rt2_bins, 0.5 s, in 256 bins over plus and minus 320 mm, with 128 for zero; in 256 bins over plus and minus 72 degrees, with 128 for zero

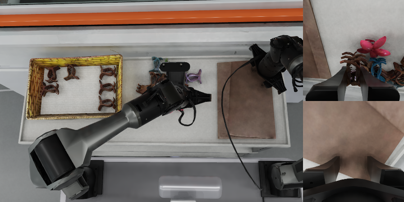R 310 -270 -60, 4 2 -100, 90 44 4, 51. L 227 -26 24, 25 -21 -94, 11 98 -19, 19. Camera 3 0 846, 25 8 -96, -2 -100 -9

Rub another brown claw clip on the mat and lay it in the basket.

0 128 128 129 128 128 128 107 130 189 129 143 129 133 255
